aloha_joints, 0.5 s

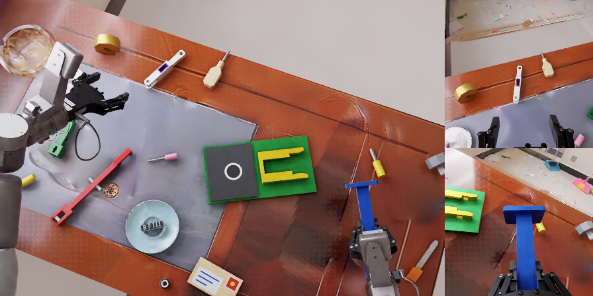R joints -30 27 4 -114 -1 19 17, 405 -262 82, 82 24 -52, 42 -88 25, 24. L joints 7 19 -20 -117 2 55 -42, 467 328 180, 78 -25 -58, -28 -96 3, 70. Camera 149 -37 1093, 29 11 -95, 35 -94 0
[0.131, 0.332, -0.341, -2.040, 0.042, 0.960, -0.741, 1.00, -0.527, 0.469, 0.077, -1.995, -0.014, 0.327, 0.293, 0.34]

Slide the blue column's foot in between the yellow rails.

[0.131, 0.332, -0.341, -2.040, 0.042, 0.960, -0.741, 1.00, -0.485, 0.616, 0.003, -1.881, -0.244, -0.075, 0.245, 0.14]
